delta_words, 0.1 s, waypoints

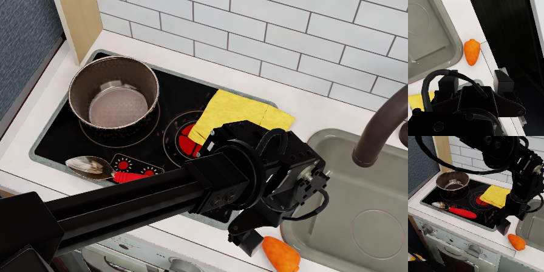R 66 522 212, 2 100 1, -71 2 -70, 50. Camera 610, 0 85 52, 100 0 0

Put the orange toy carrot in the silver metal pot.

R right 11 near 6 cw 1 open 1
